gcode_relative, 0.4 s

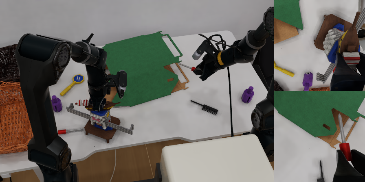R 333 -223 163, 47 38 -80, 73 -68 10, 16. L 243 162 156, 1 0 -100, -98 19 -1, 26. Camera -399 157 989, 63 -12 -77, -19 -98 0

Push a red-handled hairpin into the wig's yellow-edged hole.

T1 G91 G1 X-20.6 Y40.8 Z3.3 A0.5 B0.9 C1.5 S0.0
T2 G91 G1 X0.6 Y-0.7 Z0.2 A-0.3 B0.1 C8.2 S0.0
